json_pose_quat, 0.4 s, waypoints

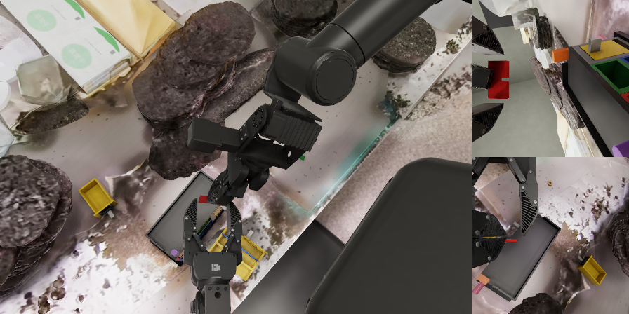R 310 -7 258, 15 52 -84, 70 -66 -28, 3. L 303 7 245, 70 -66 -28, 71 66 23, 65. Camera 178 68 946, 22 -23 -95, -72 -69 0
{"right": {"position": [0.310, -0.007, 0.258], "rotation": [0.225, -0.894, -0.349, -0.171], "gripper": 0.003}, "left": {"position": [0.303, 0.007, 0.245], "rotation": [0.579, 0.385, 0.703, -0.150], "gripper": 0.065}}

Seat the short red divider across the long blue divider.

{"right": {"rotation": [0.225, -0.893, -0.350, -0.171], "gripper": 0.000}, "left": {"position": [0.288, 0.022, 0.251], "rotation": [0.579, 0.384, 0.703, -0.150]}}
